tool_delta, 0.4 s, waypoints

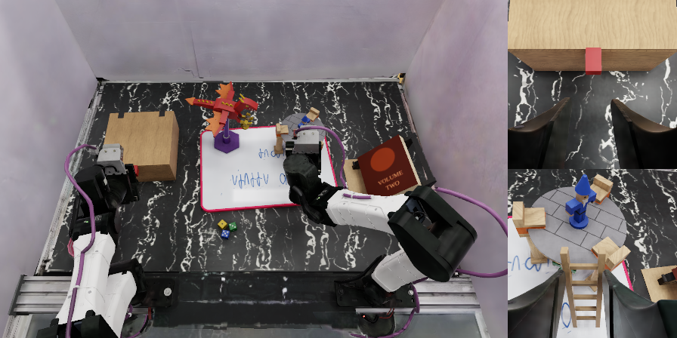R 146 777 521, 14 19 97, 98 -16 -11, 37. L -336 808 435, -5 50 86, 100 0 6, 41. Camera 930, 1 86 51, 100 -1 0

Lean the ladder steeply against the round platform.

R523493510490514519463 L500500500500500500501
